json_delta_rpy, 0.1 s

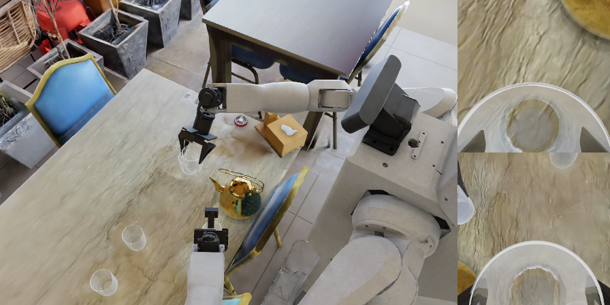R 587 8 232, -2 66 -75, 100 3 0, 67. L 419 155 63, 27 -45 -85, -86 -50 -1, 64. Camera 131 499 1236, 30 -47 -83, -85 -53 -1

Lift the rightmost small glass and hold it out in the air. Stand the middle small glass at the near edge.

{"right": {"position": {"x": 1.1, "y": 3.2, "z": 0.2}, "rotation": {"roll": 0.1, "pitch": -0.4, "yaw": 0.4}, "grip": 0.45}, "left": {"position": {"x": -0.1, "y": 0.0, "z": -0.5}, "grip": 0.45}}
